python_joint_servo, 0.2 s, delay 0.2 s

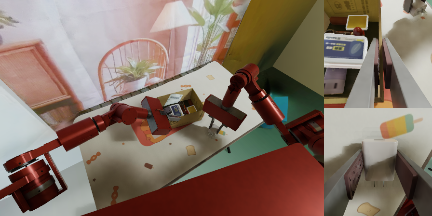R joints 136 -61 -115 -89 45 120 85, 403 -372 44, -1 0 -100, -87 -50 1, 35. L joints -134 -115 165 -43 -64 33 39, 483 -204 93, 7 -79 -61, -100 -5 -6, 4. Torso joints 512. Base. Head -17 52. Camera 111 -17 692, 59 -18 -79, -29 -96 0
right.servo_j([2.372, -1.070, -2.013, -1.554, 0.784, 2.101, 1.492])
right.gripper.move(0.035)
left.servo_j([-2.333, -2.000, 2.880, -0.755, -1.115, 0.571, 0.683])
left.gripper.move(0.004)
torso.move(0.512)
base.move(0.000, 0.000, 0.000)
head.move(-0.300, 0.899)

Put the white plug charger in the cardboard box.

right.servo_j([2.578, -1.157, -1.966, -1.465, 0.758, 2.275, 1.624])
right.gripper.move(0.024)
left.servo_j([-2.335, -1.996, 2.879, -0.754, -1.113, 0.568, 0.679])
left.gripper.move(0.000)
head.move(-0.298, 0.898)
